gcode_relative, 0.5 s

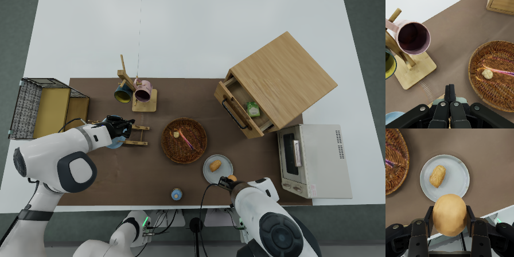R 332 -153 272, 4 -4 -100, -40 -92 2, 45. L 597 288 269, 46 -38 -80, -63 -77 0, 0. Camera 465 13 868, 16 -1 -99, -1 -100 1

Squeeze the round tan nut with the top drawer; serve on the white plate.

T1 G91 G1 X-16.1 Y4.2 Z-126.0 A1.1 B1.4 C9.1 S5.5
T2 G91 G1 X0.0 Y1.7 Z0.5 A0.0 B0.1 C-0.1 S0.0
